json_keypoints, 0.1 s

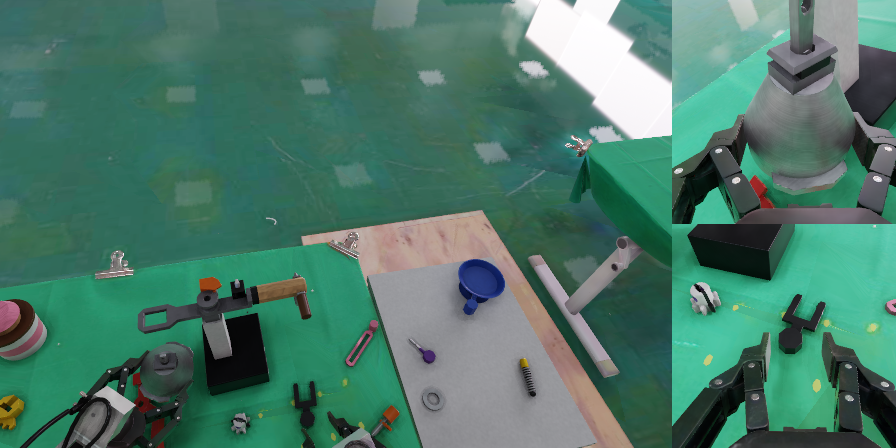R 398 -113 46, 81 29 -51, 34 -94 0, 43. L 523 116 79, 78 -51 -36, -60 -75 -26, 80. Camera 220 -48 763, 63 -19 -75, -20 -98 7
{"right": {"points": [300.7, -148.4, 106.7, 387.2, -83.3, 46.0, 408.8, -142.6, 46.0]}, "left": {"points": [428.7, 176.8, 121.8, 492.7, 78.2, 66.2, 553.0, 153.6, 91.8]}}

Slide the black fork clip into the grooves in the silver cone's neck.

{"right": {"points": [300.6, -148.5, 106.6, 387.0, -83.3, 45.9, 408.7, -142.8, 45.8]}, "left": {"points": [440.0, 172.1, 121.4, 508.0, 78.2, 68.4, 558.5, 146.4, 82.2]}}
